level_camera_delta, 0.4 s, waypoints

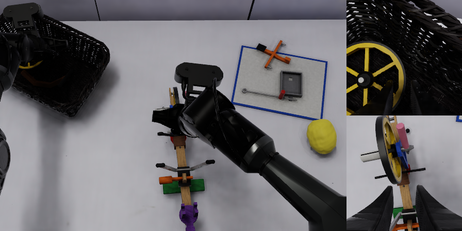R 30 747 318, -8 93 36, 99 11 -7, 22. L -317 876 560, -8 86 50, 99 0 16, 17. Camera 931, 0 92 40, 100 0 0

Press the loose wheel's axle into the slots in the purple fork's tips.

R485484509518483490499 L500500500500500500499
